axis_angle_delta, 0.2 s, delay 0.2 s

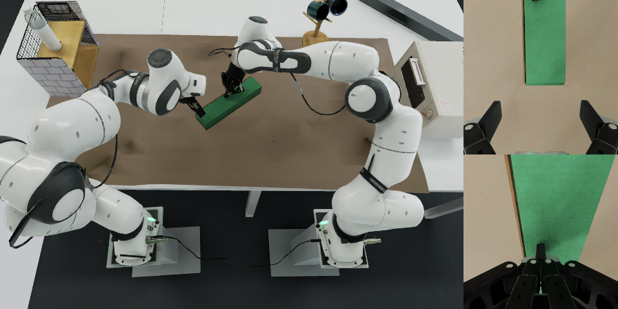R 522 49 67, -25 32 -91, -78 -63 -1, 0. L 407 171 145, 17 -15 -97, -78 -63 -4, 88. Camera -203 21 1079, 40 0 -92, 1 -100 0

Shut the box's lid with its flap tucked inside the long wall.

right position: -0.1 -0.2 -1.4; rotation: -0.63 0.60 0.49 0.9
left position: -2.5 2.4 2.0; rotation: -0.25 -0.85 0.47 1.1; gripper: 8.7
